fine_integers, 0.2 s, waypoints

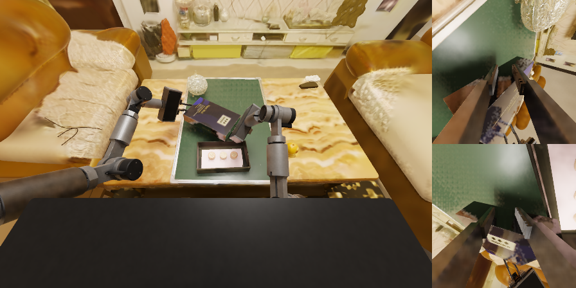R 617 -106 96, 48 17 -86, -79 51 -34, 32. L 766 145 100, 53 -57 -62, 53 -34 77, 23. Base. Camera 146 -1 696, 53 -1 -84, 0 -100 1
61679,-10615,9643,-13341,22530,-1405,3235,76600,14484,10033,20317,9921,3178,2346,0,0,0

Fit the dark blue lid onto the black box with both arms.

61712,-10609,9692,-13334,22458,-1370,3296,76629,14493,10109,20263,9962,3029,2206,0,0,0
